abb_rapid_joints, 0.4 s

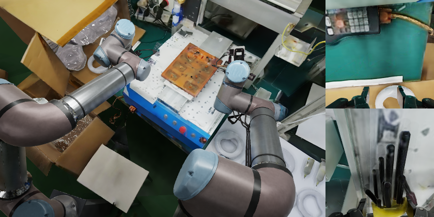R joints 84 -57 88 -162 -98 9, 823 -297 197, 63 -21 -75, 31 95 0, 65. L joints 72 -54 76 -114 -69 -81, 760 306 134, 16 34 -93, -90 43 1, 49. Camera 186 -100 994, 39 11 -91, 28 -96 0
T_ROB_R: MoveAbsJ [83.6,-56.8,87.8,-161.7,-97.7,9.5], vmax, fine, tool0;
T_ROB_R: g_MoveTo 65.4;
T_ROB_L: MoveAbsJ [72.1,-54.2,76.0,-114.3,-68.5,-81.4], vmax, fine, tool0;
T_ROB_L: g_MoveTo 49.1;

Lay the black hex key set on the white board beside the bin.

T_ROB_R: MoveAbsJ [79.5,-73.7,98.8,-155.7,-86.9,-6.8], vmax, fine, tool0;
T_ROB_R: g_MoveTo 24.8;
T_ROB_L: g_MoveTo 48.9;
